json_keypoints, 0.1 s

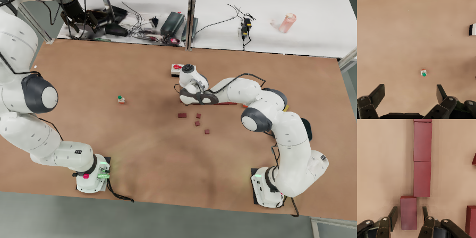R 499 2 15, -1 0 -100, -99 -12 1, 46. L 584 515 483, 0 -8 -100, -3 -100 8, 88. Camera -141 14 1178, 39 1 -92, 8 -100 2
{"right": {"points": [500.0, 1.7, 135.2, 532.0, 5.8, 14.9, 466.2, -2.4, 15.4]}, "left": {"points": [584.3, 524.8, 602.4, 582.4, 461.8, 486.9, 585.7, 569.2, 478.6]}}

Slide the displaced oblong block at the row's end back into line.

{"right": {"points": [502.0, 4.0, 133.8, 534.2, 8.3, 13.6, 468.3, 0.1, 14.0]}}
